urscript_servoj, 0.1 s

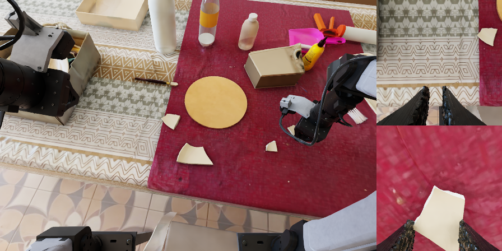R joints -19 104 69 -56 1 -71, 296 -333 31, -3 0 -100, 79 -62 -2, 40. L joints 1 69 81 -75 6 10, 262 220 249, 44 -9 -89, -19 -98 1, 14. Camera 54 3 551, 46 -1 -89, 1 -100 1
servoj([-0.3368, 1.8213, 1.2050, -0.9755, 0.0090, -1.2452]) # right
rq_move(147) # right
servoj([0.0166, 1.2078, 1.4101, -1.3131, 0.1028, 0.1734]) # left
rq_move(217) # left

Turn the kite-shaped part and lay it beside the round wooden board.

servoj([-0.2544, 1.7527, 1.2241, -1.0557, -0.0055, -0.7657]) # right
rq_move(164) # right
servoj([-0.1924, 1.0764, 1.1391, -0.9998, 0.0961, 0.1133]) # left
rq_move(223) # left
